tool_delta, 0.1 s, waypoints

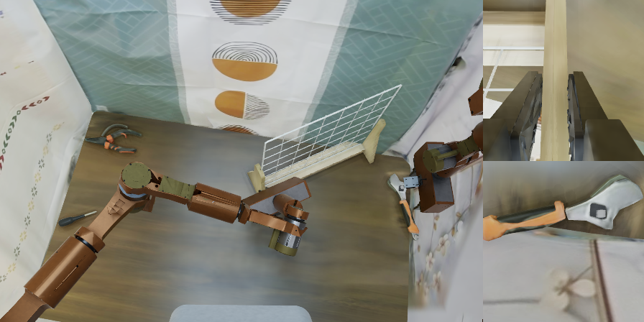R 468 1084 316, 1 100 -2, 2 2 100, 84. L 63 1105 319, -19 89 41, -91 0 -42, 10. Camera 1206, 0 94 35, 100 0 0

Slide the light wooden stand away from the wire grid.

R504502500498502498486 L496505502501500500490
